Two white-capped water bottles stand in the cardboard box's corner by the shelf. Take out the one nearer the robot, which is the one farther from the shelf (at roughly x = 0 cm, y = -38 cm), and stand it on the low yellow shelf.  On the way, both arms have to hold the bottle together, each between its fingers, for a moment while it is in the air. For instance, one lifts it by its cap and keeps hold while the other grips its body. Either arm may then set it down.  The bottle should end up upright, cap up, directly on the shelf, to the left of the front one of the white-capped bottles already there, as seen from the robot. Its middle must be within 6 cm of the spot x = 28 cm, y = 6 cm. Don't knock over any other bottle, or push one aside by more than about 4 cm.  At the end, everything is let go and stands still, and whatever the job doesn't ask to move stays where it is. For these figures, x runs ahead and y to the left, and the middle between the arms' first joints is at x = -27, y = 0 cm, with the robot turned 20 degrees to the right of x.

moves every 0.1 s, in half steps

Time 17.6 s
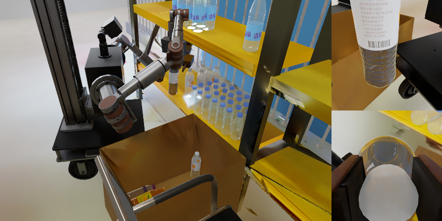C534 R514652594508599511581500441028e511615518 L518671617464522409407498536072e489708693

R497500506500498500490 L501500494500502498500
R497500506500496500490 L501500494
R497500506 L498498496
R499500506 L498500496
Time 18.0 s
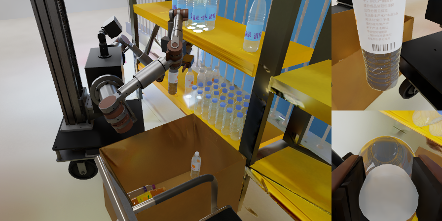C534 R513652596508599511582500443028e511614519 L518671616463522410407498537072e490708692

R498498504 L501500494498502500500
R498498504500498500490 L500500496
R497500506 L498500496
R497500506500498500490 L498500496
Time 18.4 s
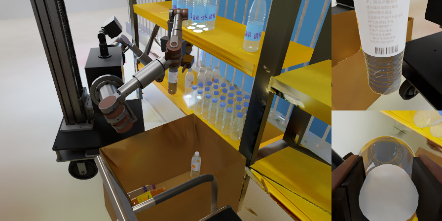C534 R513652597508599511583500444028e510614520 L518671615463521410407499538072e490708691

R500500504 L500500496
R500500504500498500490 L500500496
R498500504 L498500496498502500500
R498500504500498500490 L498500496
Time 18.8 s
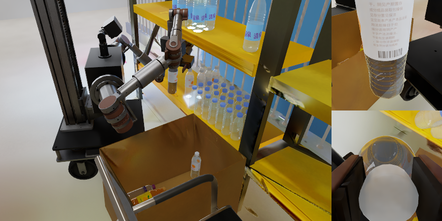C534 R513652597507599511583500445028e509614521 L518671614462521410408499538072e490708691

R498500504 L500500496
R497500506500498500490 L500500496
hold
hold
